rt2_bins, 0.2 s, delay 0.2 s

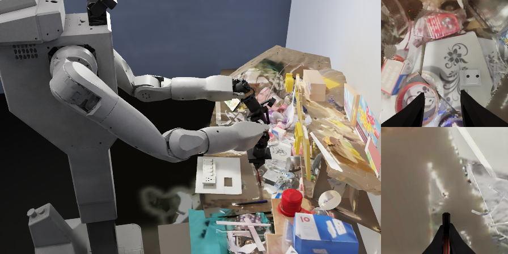R 719 -41 14, 4 17 -98, 99 -16 2, 6. L 805 115 129, 53 -37 -76, -58 -81 0, 39. Base. Camera 136 -1534 1307, 15 81 -56, 98 -18 0

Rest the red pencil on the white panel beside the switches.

0 128 129 128 128 127 128 218 128 128 128 128 128 128 142 128 128 128
